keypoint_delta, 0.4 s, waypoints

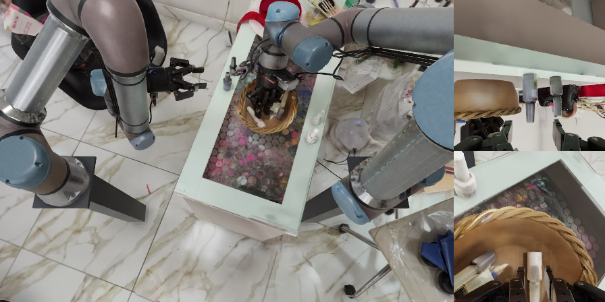R 116 839 417, -8 91 -40, -83 -28 -48, 27. L -71 811 524, 97 18 18, -17 -3 98, 51. Camera 897, 1 95 33, 100 -1 0

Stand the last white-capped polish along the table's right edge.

R498528486501501500501501501 L500500500501500496499500505
